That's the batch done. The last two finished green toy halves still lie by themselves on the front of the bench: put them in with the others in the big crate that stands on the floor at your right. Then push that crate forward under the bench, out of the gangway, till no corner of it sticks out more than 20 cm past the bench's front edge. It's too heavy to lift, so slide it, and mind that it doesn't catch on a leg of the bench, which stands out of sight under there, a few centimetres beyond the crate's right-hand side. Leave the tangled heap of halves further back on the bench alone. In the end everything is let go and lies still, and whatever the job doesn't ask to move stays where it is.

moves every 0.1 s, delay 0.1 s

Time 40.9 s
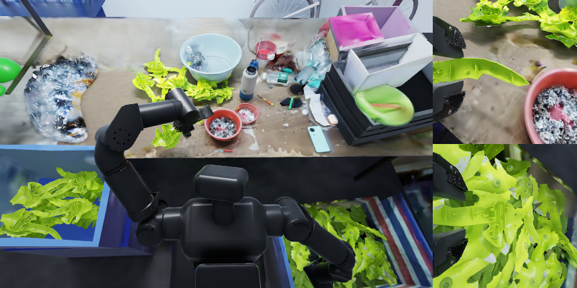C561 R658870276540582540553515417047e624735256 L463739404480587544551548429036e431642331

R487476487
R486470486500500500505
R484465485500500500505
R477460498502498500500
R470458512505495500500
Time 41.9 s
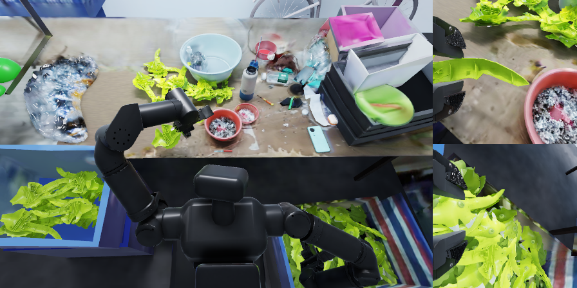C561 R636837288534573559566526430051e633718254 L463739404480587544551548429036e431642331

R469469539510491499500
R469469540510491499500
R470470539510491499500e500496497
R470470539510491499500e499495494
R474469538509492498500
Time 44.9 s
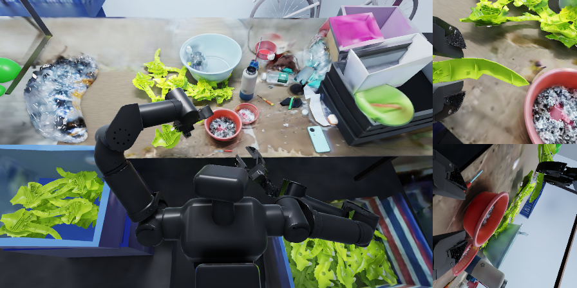C561 R535752382448511585571450550051e639720284 L463739404480587544551548429036e431642331

R466471518508489487500
R467471519509489486500
R466471519509489486500
R466472518509488486500
R466472518509488486500
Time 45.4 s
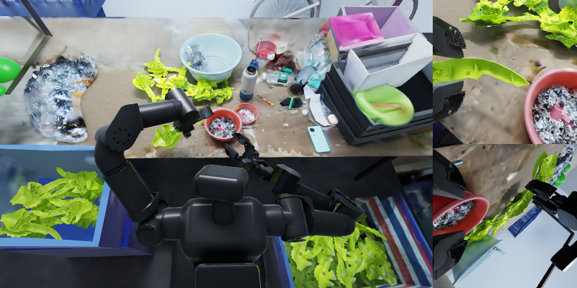C561 R519741391435515574544428554051e632732298 L463739404480587544551548429036e431642331

R467474519508489486500
R467474519508489486500
R467474519509489486500
R468475520509489485500
R469486515507490487500
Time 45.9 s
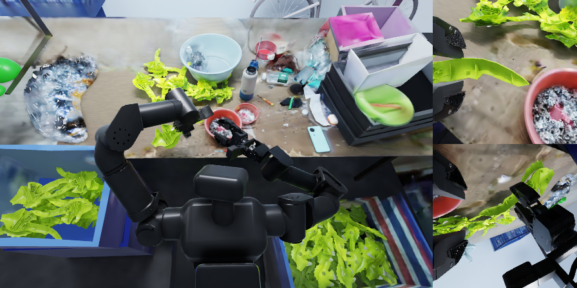C561 R502728401426524562512413548051e622733321 L463739404480587544551548429036e431642331

R474495510506491491500
R478503505504492492500
R489502504503496495500
R491504501502497498500
R492508499501497498500
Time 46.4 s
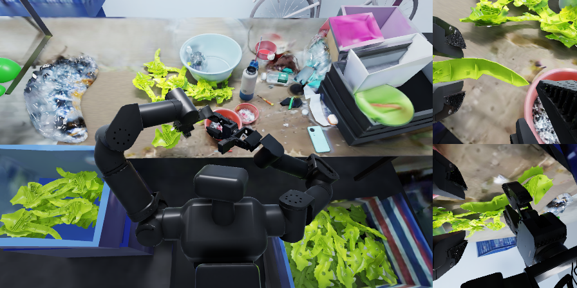C561 R492726405422530555494409541051e615729333 L463739404480587544551548429036e431642331

R491509499501497498500
R493507499501497498500
R494506499501497498500
R495505500
R495504500500498499500
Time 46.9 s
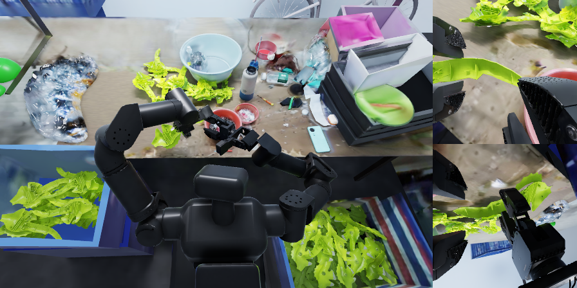C561 R488729404421531552490409539051e614729334 L463739404480587544551548429036e431642331

R495504499500498498500
R495504499
R496504498e497504500
R499503499
hold
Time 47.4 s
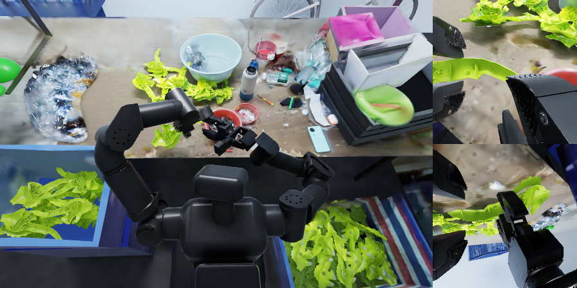C561 R486731404420533551487409539051e612730335 L463739404480587544551548429036e431642331

hold
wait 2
R492503504501499499500
R484506508502499498500
R480508509502499497500
R483508508
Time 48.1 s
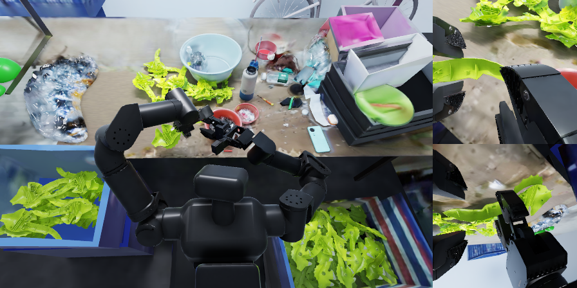C561 R482732406420533551486408537051e609731337 L463739404480587544551548429036e431642331

R486506507
R492504504501500499500
R494502504
R493502504
R492503504
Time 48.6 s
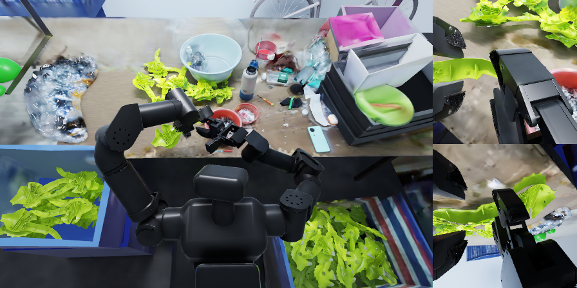C561 R477735409421534551484408536051e604731341 L463739404480587544551548429036e431642331

R494503503
R495502503
R495501502
R495501502
R495501503
